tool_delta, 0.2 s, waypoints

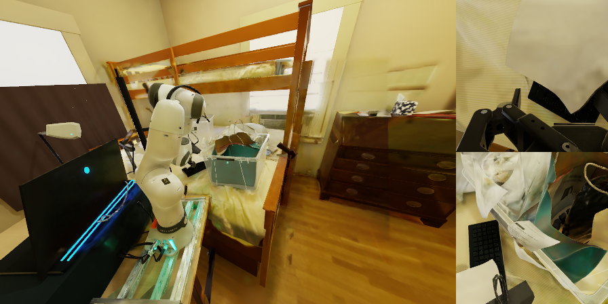R -379 569 931, -25 81 53, 76 50 -41, 88. Camera 661, -4 46 89, 100 8 0

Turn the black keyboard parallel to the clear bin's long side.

R474479479499502500497
